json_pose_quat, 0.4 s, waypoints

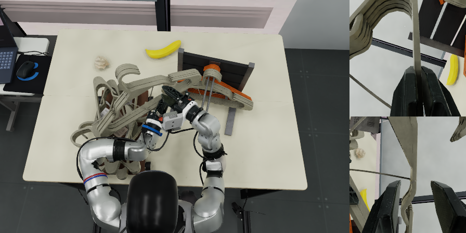R 353 -12 398, 64 76 -9, 24 -9 97, 33. L 383 -13 292, 93 -36 7, -5 -31 -95, 6. Camera -11 -45 1102, 38 0 -93, 1 -100 0
{"right": {"position": [0.353, -0.012, 0.398], "rotation": [0.152, 0.336, 0.657, 0.658], "gripper": 0.033}, "left": {"position": [0.383, -0.013, 0.292], "rotation": [0.315, -0.468, 0.495, -0.661], "gripper": 0.006}}

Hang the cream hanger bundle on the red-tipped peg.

{"right": {"position": [0.384, 0.017, 0.392], "rotation": [0.147, 0.339, 0.654, 0.660], "gripper": 0.034}, "left": {"position": [0.383, -0.014, 0.292], "gripper": 0.000}}
